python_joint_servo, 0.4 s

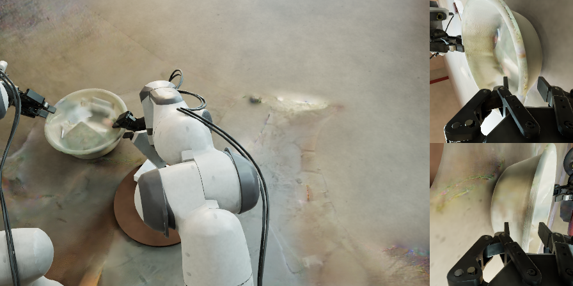R joints 33 48 7 -90 88 139 -42, 535 327 86, -5 86 -50, -6 50 86, 48. L joints 37 48 17 -87 -55 88 62, 505 574 86, 25 -79 -57, -7 57 -82, 48. Camera -73 -260 1145, 53 23 -82, 40 -92 0
right.servo_j([0.569, 0.846, 0.129, -1.563, 1.533, 2.434, -0.732])
right.gripper.move(0.048)
left.servo_j([0.648, 0.832, 0.289, -1.518, -0.959, 1.531, 1.077])
left.gripper.move(0.048)

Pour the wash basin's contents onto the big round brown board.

right.servo_j([0.564, 0.772, 0.119, -1.643, 1.517, 2.438, -0.717])
left.servo_j([0.646, 0.802, 0.303, -1.528, -0.944, 1.520, 1.070])
